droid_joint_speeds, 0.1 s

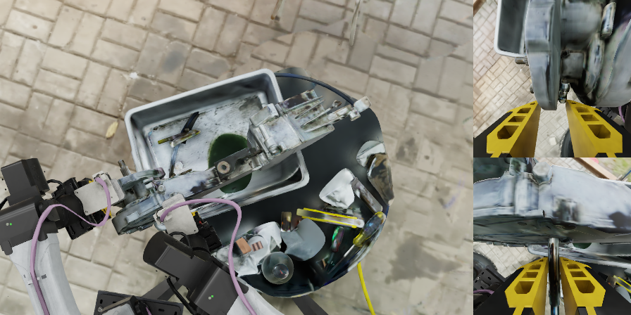R joints 66 107 101 -53 18 25, 236 153 222, 49 33 -81, 58 -81 3, 16. L joints 32 84 85 -86 22 84, 251 330 229, 27 -29 -92, -80 -60 -4, 35. Camera 241 48 1193, 14 2 -99, 15 -99 0

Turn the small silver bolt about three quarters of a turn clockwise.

[-0.01, -0.01, -0.02, 0.01, -0.01, -0.03, 1.00, 0.06, 0.19, 0.17, -0.26, 0.05, -0.08, 0.63]
